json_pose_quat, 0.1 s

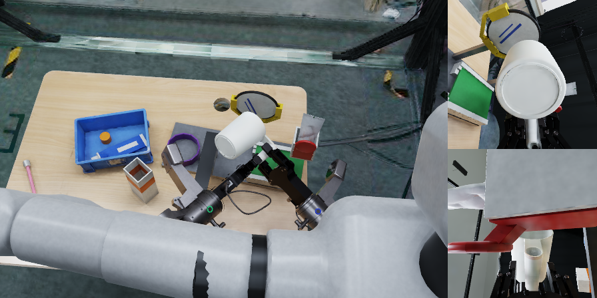R 363 179 201, 64 73 26, 1 33 -94, 43. L 335 197 206, 78 -59 -22, 0 -35 94, 17. Camera -147 225 1115, 49 4 -87, 8 -100 0
{"right": {"position": [0.363, 0.179, 0.201], "rotation": [0.768, -0.544, 0.274, -0.198], "gripper": 0.043}, "left": {"position": [0.335, 0.197, 0.206], "rotation": [0.517, 0.741, 0.243, 0.353], "gripper": 0.017}}

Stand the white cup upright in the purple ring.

{"right": {"position": [0.363, 0.179, 0.200], "rotation": [0.767, -0.546, 0.272, -0.200], "gripper": 0.000}, "left": {"position": [0.335, 0.197, 0.207], "gripper": 0.000}}
